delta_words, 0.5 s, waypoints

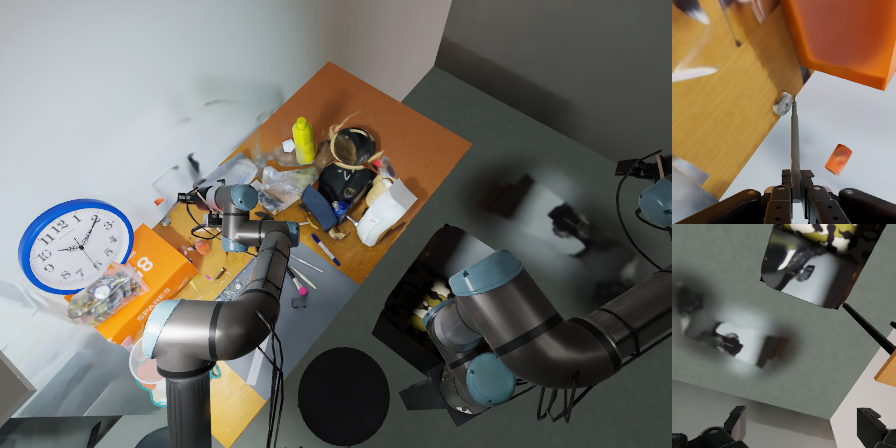R 725 853 522, 10 89 44, -96 -4 28, 88. L -497 1176 632, -81 53 26, -59 -76 -27, 10. Camera 1266, 0 91 42, 100 0 0

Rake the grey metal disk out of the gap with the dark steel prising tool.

R right 0 L right 19 down 4 away 9 tipaway 0 close 10
